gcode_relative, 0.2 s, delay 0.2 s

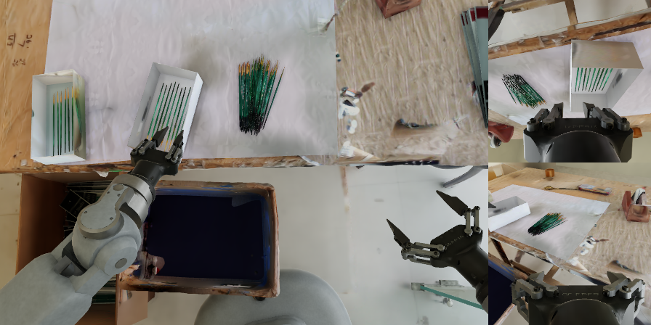R 296 -334 162, 77 23 -60, 28 -96 -1, 102. L 553 70 105, 69 -34 -64, 45 89 0, 33. Camera 300 -71 858, 20 2 -98, -23 -97 -6

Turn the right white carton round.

T2 G91 G1 X14.4 Y-8.0 Z-16.9 A0.4 B0.4 C-0.1 S32.2
